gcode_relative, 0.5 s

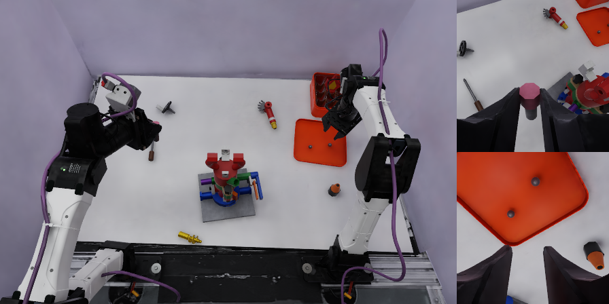R 407 -331 130, 22 -15 -96, -73 -68 -6, 32. L 285 196 338, 79 -54 -31, -51 -84 15, 20. Camera -166 15 965, 51 0 -86, 0 -100 0

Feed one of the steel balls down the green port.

T1 G91 G1 X16.3 Y-20.9 Z-39.6 A-1.8 B2.1 C-4.4 S32.0
T2 G91 G1 X0.0 Y0.0 Z0.0 A0.0 B0.0 C0.0 S0.0
